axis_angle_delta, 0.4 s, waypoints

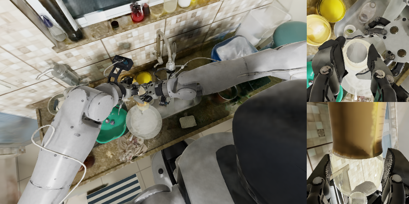R 435 164 235, 39 79 -48, -84 52 16, 71. L 444 161 307, 38 -55 -74, -70 -69 15, 28. Camera 190 179 818, 28 -11 -95, -38 -92 0

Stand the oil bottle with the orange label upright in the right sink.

right position: -0.1 0.0 0.0; rotation: -0.19 -0.01 -0.98 16.8; gripper: 2.9
left position: -0.2 0.0 0.1; rotation: 0.21 0.01 0.98 27.1; gripper: 0.0
